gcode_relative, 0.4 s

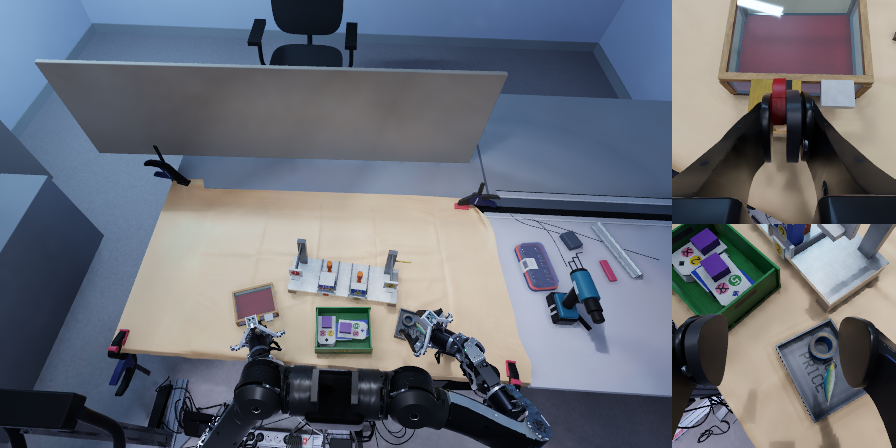R 245 -214 166, 57 63 -52, 74 -67 0, 75. L 243 268 73, 79 32 -52, 37 -93 -1, 7. Camera -143 1 1255, 55 2 -83, 5 -100 1

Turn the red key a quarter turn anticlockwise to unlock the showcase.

T1 G91 G1 X0.0 Y0.0 Z0.0 A0.0 B0.0 C0.0 S76.1
T2 G91 G1 X0.3 Y0.6 Z-0.2 A0.6 B-0.2 C-0.2 S44.4
